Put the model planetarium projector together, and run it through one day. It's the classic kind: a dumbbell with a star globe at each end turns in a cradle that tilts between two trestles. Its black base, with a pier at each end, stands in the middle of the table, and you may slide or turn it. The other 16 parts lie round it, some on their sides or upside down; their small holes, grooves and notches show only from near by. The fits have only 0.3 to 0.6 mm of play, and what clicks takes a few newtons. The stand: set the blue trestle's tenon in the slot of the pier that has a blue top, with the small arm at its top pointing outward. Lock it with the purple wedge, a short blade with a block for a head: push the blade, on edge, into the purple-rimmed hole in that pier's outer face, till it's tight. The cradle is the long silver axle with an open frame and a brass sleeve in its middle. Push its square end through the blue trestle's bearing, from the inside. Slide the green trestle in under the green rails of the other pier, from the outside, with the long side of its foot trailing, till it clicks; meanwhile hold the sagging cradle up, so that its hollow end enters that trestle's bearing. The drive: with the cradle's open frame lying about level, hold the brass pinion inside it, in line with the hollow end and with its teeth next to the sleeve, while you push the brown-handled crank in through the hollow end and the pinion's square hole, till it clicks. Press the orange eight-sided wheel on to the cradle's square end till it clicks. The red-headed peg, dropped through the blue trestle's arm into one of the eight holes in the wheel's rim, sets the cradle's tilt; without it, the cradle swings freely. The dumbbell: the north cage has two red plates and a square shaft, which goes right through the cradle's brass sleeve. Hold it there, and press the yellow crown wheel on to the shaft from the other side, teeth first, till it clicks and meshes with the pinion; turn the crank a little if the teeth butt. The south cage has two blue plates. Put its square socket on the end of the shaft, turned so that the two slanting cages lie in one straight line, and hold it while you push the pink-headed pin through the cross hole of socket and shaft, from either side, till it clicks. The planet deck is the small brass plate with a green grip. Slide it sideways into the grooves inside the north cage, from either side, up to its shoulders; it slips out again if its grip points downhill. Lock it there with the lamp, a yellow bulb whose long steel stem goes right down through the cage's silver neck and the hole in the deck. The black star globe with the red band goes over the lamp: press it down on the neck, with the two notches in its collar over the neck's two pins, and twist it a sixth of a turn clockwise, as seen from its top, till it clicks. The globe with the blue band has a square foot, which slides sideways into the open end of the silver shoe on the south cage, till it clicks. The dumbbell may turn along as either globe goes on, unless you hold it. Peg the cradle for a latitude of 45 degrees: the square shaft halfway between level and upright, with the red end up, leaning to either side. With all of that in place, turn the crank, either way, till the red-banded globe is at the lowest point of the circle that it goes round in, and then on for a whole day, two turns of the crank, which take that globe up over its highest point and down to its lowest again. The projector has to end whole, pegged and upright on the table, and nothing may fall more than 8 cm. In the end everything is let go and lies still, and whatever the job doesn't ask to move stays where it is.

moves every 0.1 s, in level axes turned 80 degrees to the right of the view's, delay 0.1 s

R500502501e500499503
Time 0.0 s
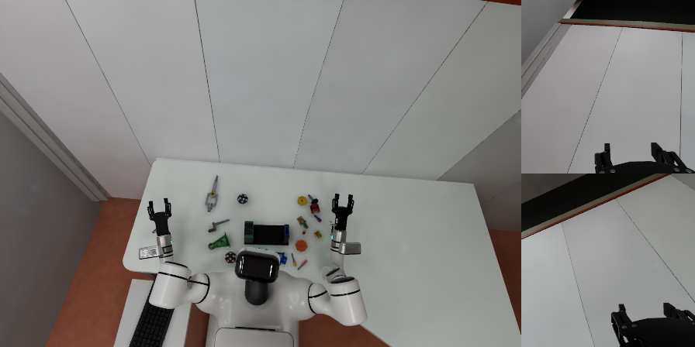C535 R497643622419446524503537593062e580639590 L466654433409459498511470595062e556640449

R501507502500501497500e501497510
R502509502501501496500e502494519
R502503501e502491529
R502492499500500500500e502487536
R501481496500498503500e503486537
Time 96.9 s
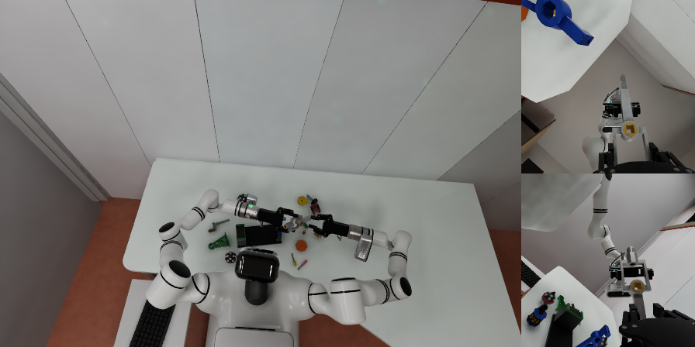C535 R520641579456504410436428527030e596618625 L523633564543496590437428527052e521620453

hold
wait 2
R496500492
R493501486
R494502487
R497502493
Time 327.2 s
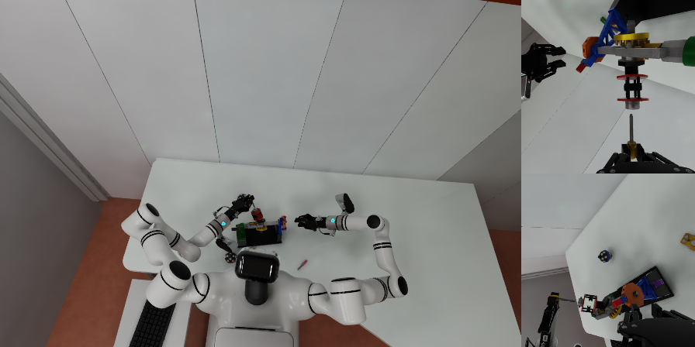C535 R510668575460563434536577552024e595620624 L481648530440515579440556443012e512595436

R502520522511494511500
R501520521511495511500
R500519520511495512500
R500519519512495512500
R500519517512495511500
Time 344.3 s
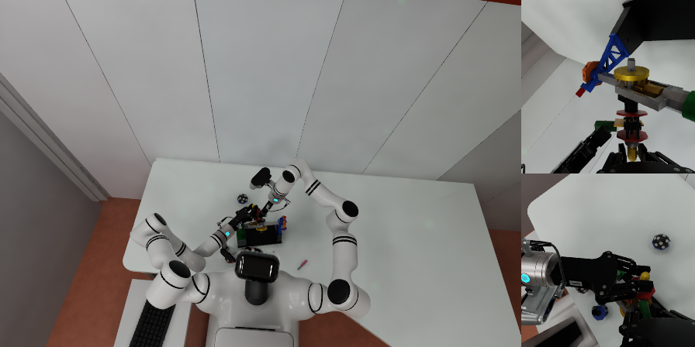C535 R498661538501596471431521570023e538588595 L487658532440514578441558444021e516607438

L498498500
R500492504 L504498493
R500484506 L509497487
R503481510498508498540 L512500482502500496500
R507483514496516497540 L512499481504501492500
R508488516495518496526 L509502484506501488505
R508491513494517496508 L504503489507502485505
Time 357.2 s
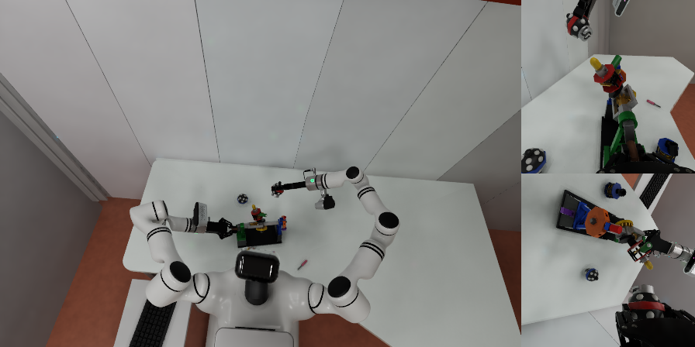C535 R477645555468560427530433432051e555584620 L500685509506549587600500493013e509594444

R492508496500502500490
R494507497500502500490
R498505496
R502505496
R504506496
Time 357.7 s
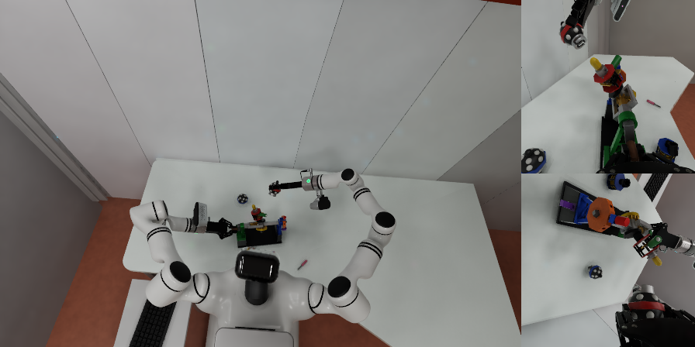C535 R475649553466560428528433431051e554586619 L500685509506549587600500493013e509594444

R503506497
R503506497
R502504497
R501501498
hold
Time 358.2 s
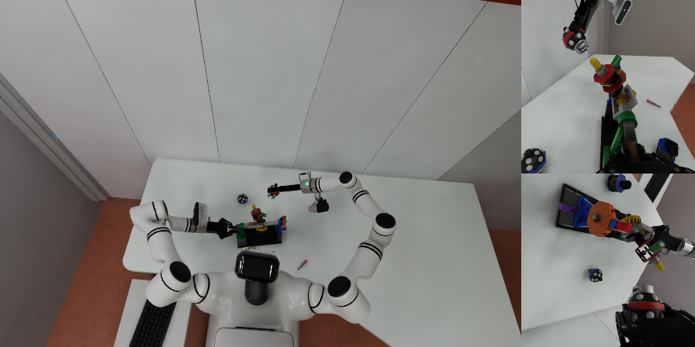C535 R476651552466560428528433431051e555587620 L500685509506549587600500493013e509593444

hold
hold
L505497500
L511495500
L510492500
L509489500
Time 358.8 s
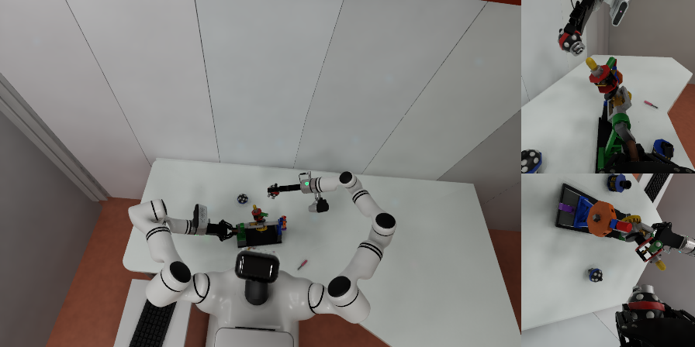C535 R476651552466560428528433431051e555587620 L504683509506549587600500494012e508591443

L506487500
L503486500
L499485500
L497485500
L493487500
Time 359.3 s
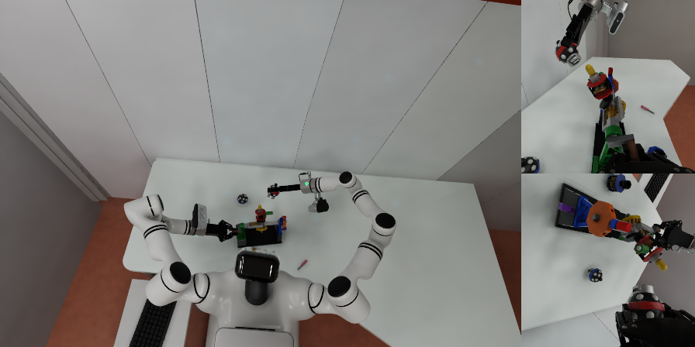C535 R476651552466560428528433431051e555587620 L505676509506549587600500494012e507584443

L490488500
L487491500
L485494501
L485499501
L485502501
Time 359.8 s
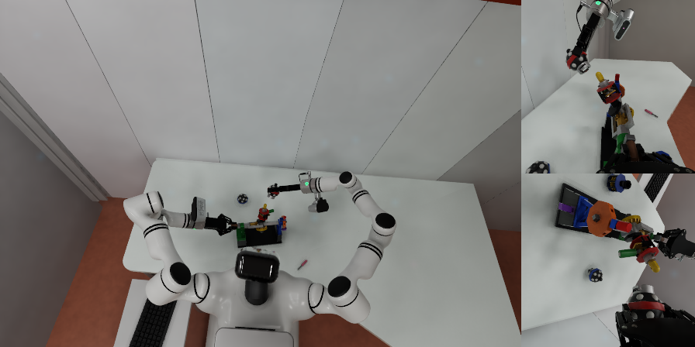C535 R476651552466560428528433431051e555587620 L499673510506549587600500493013e507582444

L489505501
L492506501
L494506500
L496504500
L497505500
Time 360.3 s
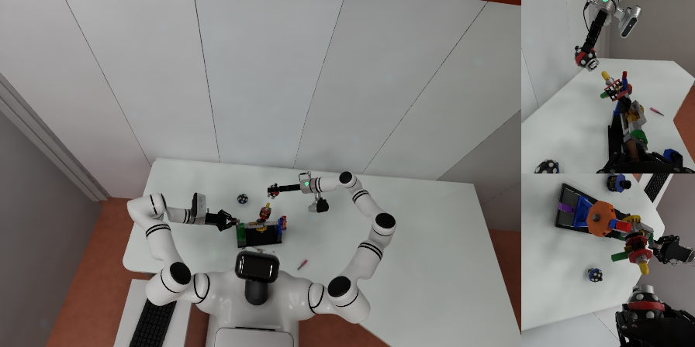C535 R476651552466560428528433431051e555587620 L495675510506549587600500493012e507585445

L498506500
L498507500
L498508500
L499505500
L500502500
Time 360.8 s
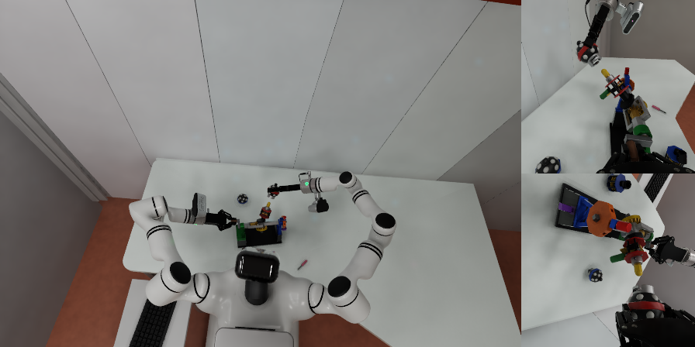C535 R476651552466560428528433431051e555587620 L494678510506549587600500493012e507588445

hold
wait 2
R502502499
R504504498
R504506500501500501490
R503506501
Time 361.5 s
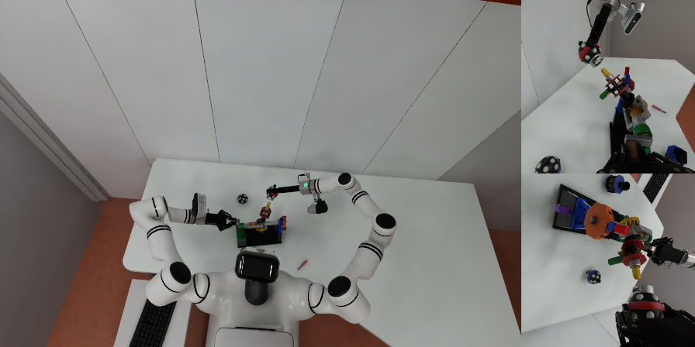C535 R477652550467560427529433431051e555587620 L494678510506549587600500493012e507589445

R503505501
R503505500501500501490
R503505500
R503505500
R503506501501500501490
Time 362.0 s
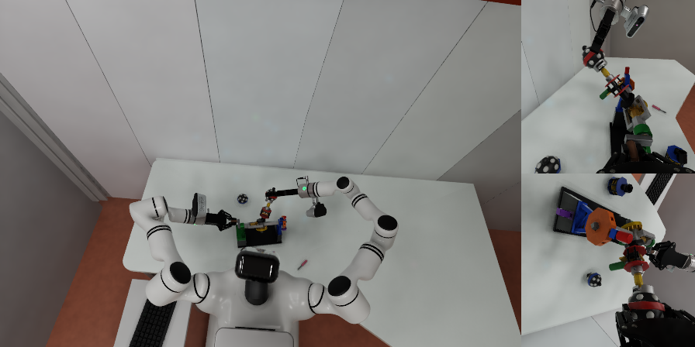C535 R479654549466560428530434431051e557588621 L494678510506549587600500493012e507589445

R503506501
R503506500501499501490
R503505500
R504505499501500501490
R504506499
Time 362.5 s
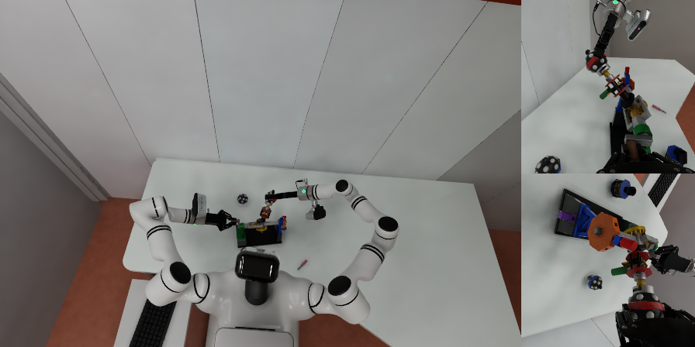C535 R481656548466560428532435431051e558589622 L494678510506549587600500493012e507589445

R503506500501500501490
R502504500
R502503501
R501502501
R501502500
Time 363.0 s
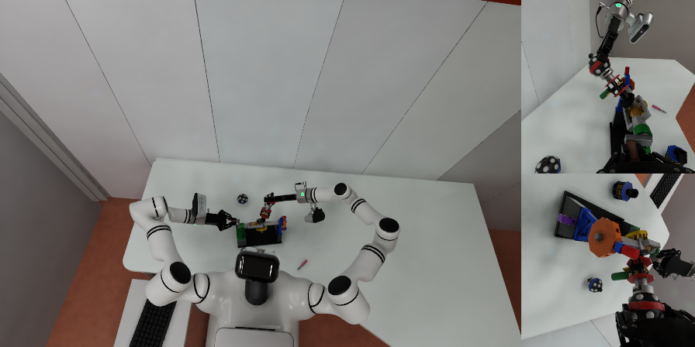C535 R483658547466561428532436431051e558589623 L494678510506549587600500493012e507589445

R501503500
R502503500
R503503500
R503503500
R500500500
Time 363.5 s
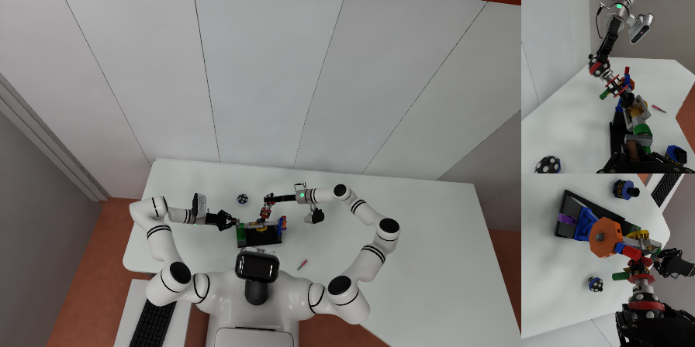C535 R482658547465561429532436430051e559590623 L494678510506549587600500493012e507589445

hold
hold
hold
hold
R499499501
R498498502
